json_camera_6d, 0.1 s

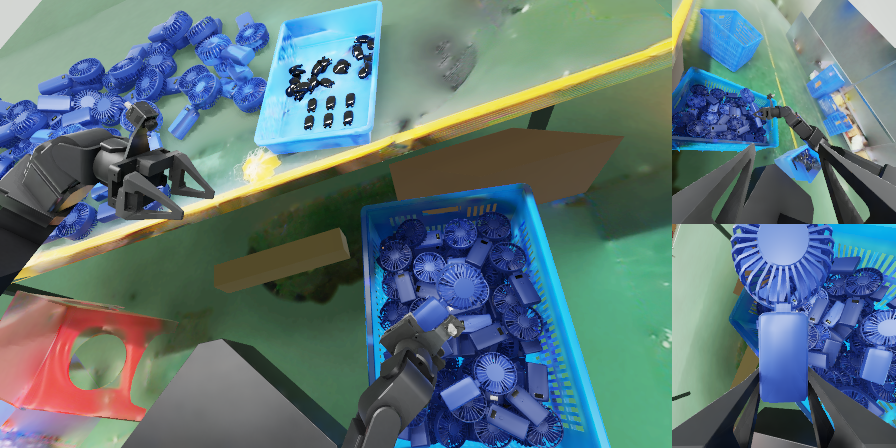R 160 203 687, 31 -25 92, 68 73 -3, 47. L -205 -32 494, 90 43 -5, -25 43 -87, 71. Camera 561, -28 -42 -86
{"right": {"position": [0.160, 0.203, 0.687], "rotation": [0.666, -0.633, -0.394, 0.679, 0.733, -0.030], "gripper": 0.047}, "left": {"position": [-0.205, -0.032, 0.494], "rotation": [0.349, -0.794, -0.497, -0.249, 0.433, -0.866], "gripper": 0.071}}

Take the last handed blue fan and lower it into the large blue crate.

{"right": {"position": [0.205, 0.231, 0.730], "rotation": [0.685, -0.641, -0.348, 0.588, 0.767, -0.256], "gripper": 0.002}, "left": {"position": [-0.206, -0.034, 0.493], "rotation": [0.346, -0.797, -0.495, -0.240, 0.435, -0.868], "gripper": 0.072}}
